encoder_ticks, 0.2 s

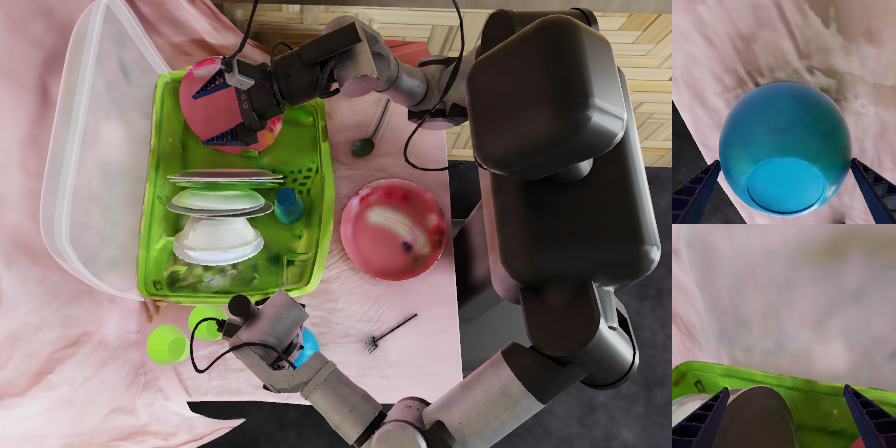R joints -25 -14 -9 -130 -20 72 -88, 532 -201 321, 94 20 -27, 20 -98 -3, 92. L joints -60 44 -50 -81 65 91 65, 411 185 63, 0 0 -100, -34 -94 0, 103. Camera 320 284 1261, -1 -28 -96, -100 5 0
1766,1890,1950,566,1818,2870,1048,92,1364,2544,1483,1129,2792,3079,2788,103

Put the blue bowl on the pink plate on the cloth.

1785,1846,1947,544,1740,2904,1074,72,1350,2555,1491,1113,2804,3099,2780,63
